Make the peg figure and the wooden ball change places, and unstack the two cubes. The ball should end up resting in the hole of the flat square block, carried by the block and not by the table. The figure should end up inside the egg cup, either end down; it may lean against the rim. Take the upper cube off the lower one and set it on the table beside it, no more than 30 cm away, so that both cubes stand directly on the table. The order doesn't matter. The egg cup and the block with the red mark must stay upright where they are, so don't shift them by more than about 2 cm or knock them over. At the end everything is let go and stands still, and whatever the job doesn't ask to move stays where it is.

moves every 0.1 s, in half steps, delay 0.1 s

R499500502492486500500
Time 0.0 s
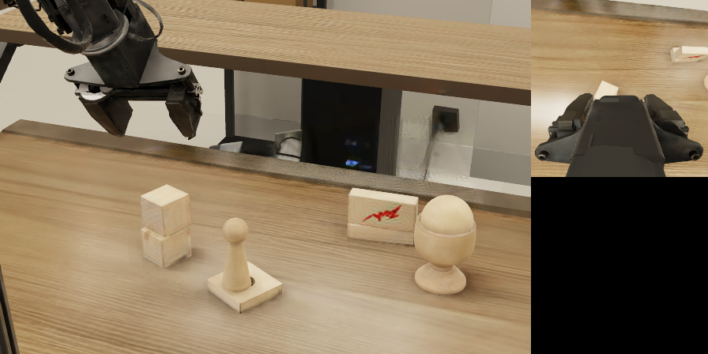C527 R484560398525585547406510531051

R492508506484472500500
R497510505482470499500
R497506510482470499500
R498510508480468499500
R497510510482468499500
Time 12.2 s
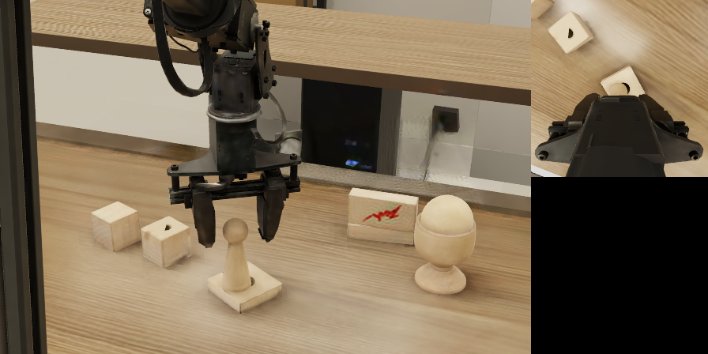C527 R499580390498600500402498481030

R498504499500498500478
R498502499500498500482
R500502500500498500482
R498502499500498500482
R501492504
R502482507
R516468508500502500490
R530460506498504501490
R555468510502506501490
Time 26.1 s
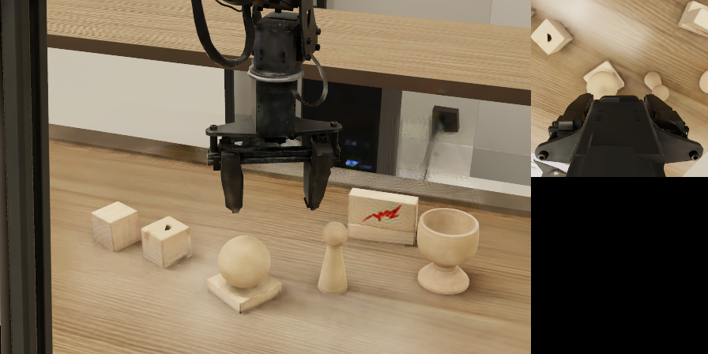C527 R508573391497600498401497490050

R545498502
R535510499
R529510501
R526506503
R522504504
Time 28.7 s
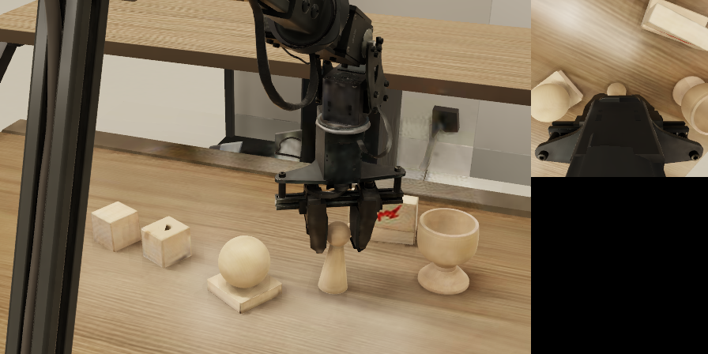C527 R520583392498600500400498491021

R497502497500500500482
R497502497498500501482
R496500499498502499482
R499488502
R500476506
R507446506
R512422503
R531410506
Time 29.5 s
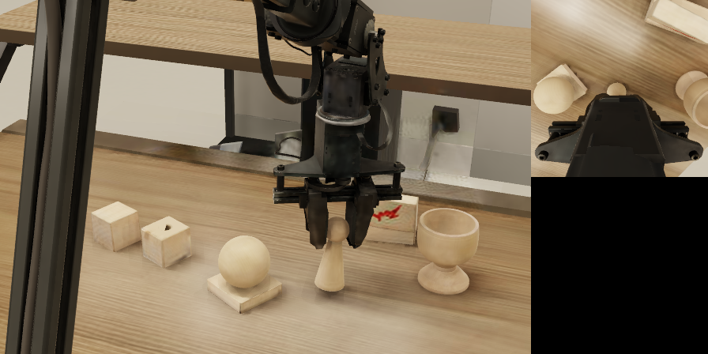C527 R519580391496600496401495491019

R552406508
R571434506
R573462505
R564480500
R540492498
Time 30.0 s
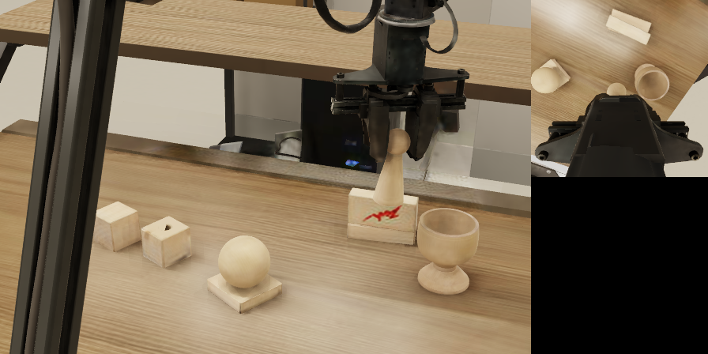C527 R530564393497600500400497491019

R529500499
R531506500
R533508500
R527508499
R521504499
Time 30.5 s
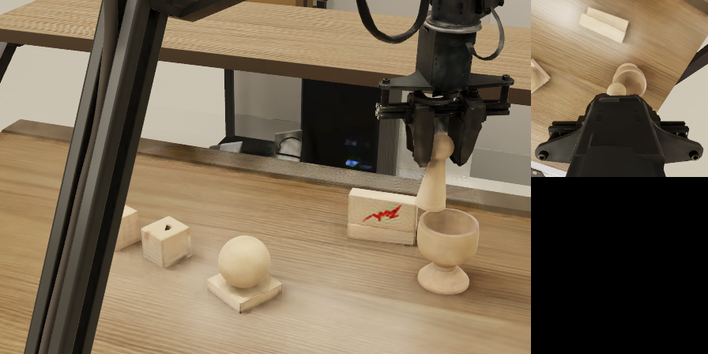C527 R539565394497600499400497492019

R515500500
R509504498
R505508497
R504510499
R504512499
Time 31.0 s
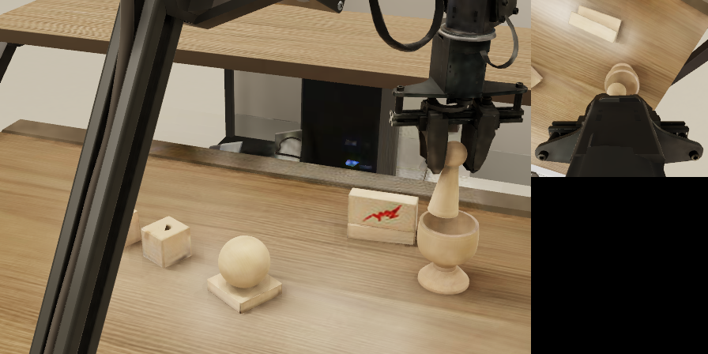C527 R542567394497600499400497492019

R504506501
hold
hold
hold
hold
R501514498
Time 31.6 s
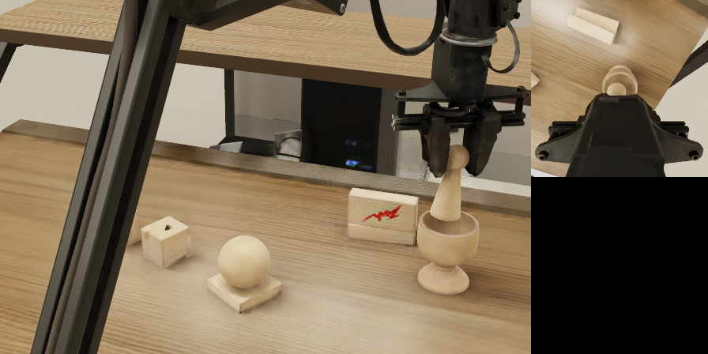C527 R542567394498600500400498492019

R500530500
R499536498
R499532498
R499526498
R500522500
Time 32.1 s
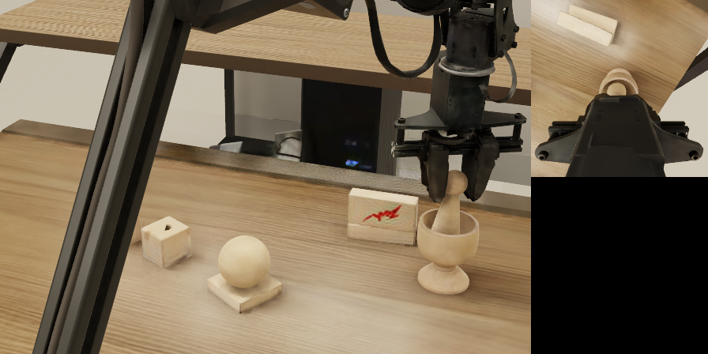C527 R542573394498600500400498492019

R498514499499498502514
R499508498499498502511
R500502500500500500509
hold
hold
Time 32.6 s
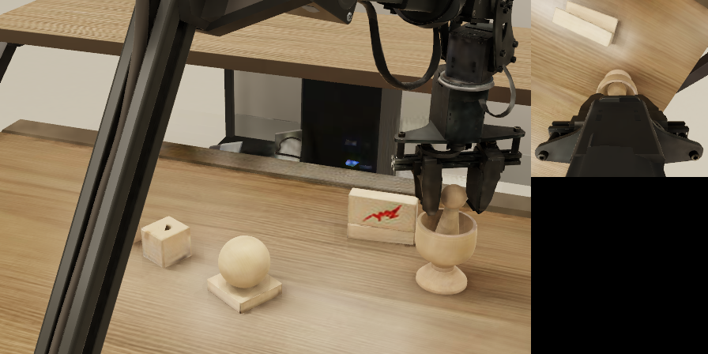C527 R543576394498600500400498491029

hold
R501488502500500500522
R505478505500500500522
R503456505500500500512
R503432503
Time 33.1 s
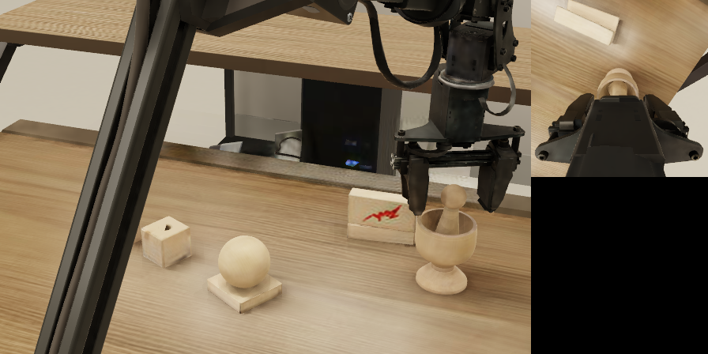C527 R542575394497600498400497491050

R501430502
R502436501
R502458501
R501478502
R500490500
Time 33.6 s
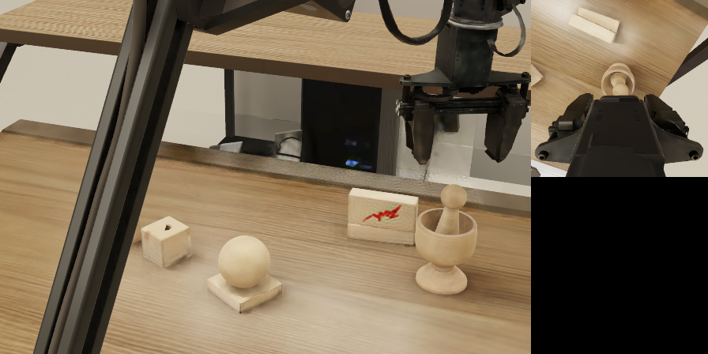C527 R542565394496600498401496491050

R500490500
R501490498
R500490500
R500494500
R501494498
hold
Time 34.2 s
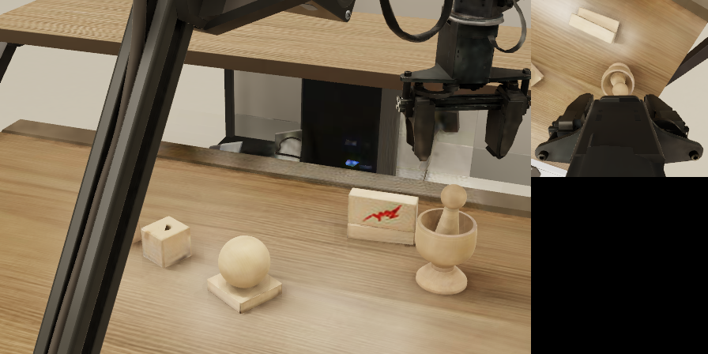C527 R543564394496600498401496491050

hold
hold
hold
hold
hold
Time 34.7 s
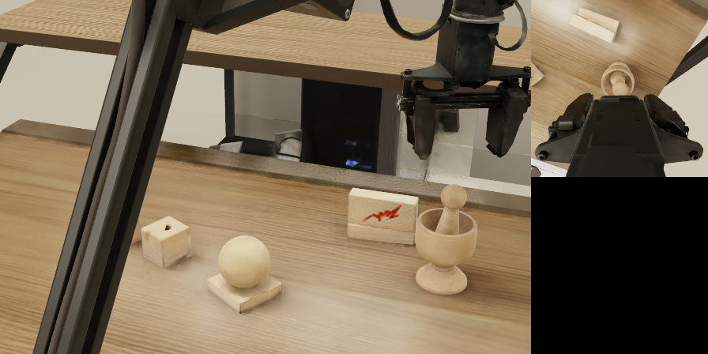C527 R543564394496600498401496491050

hold
hold
hold
hold
hold
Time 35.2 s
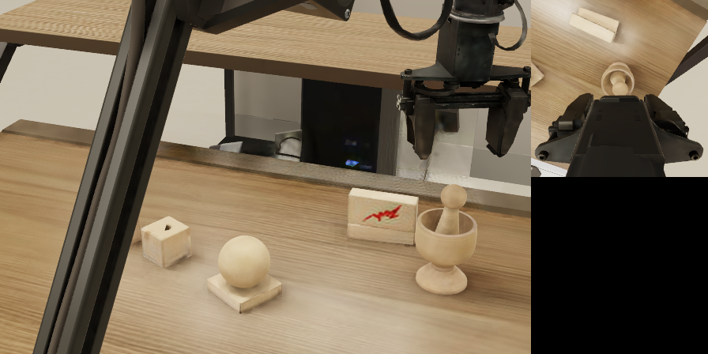C527 R543564394496600498401496491050

hold
hold
hold
hold
hold
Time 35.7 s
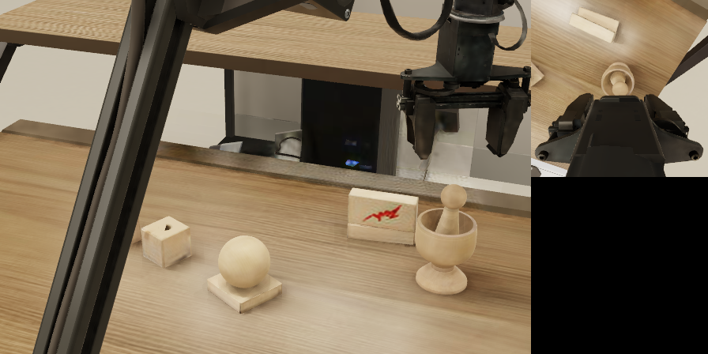C527 R543564394496600498401496491050

done
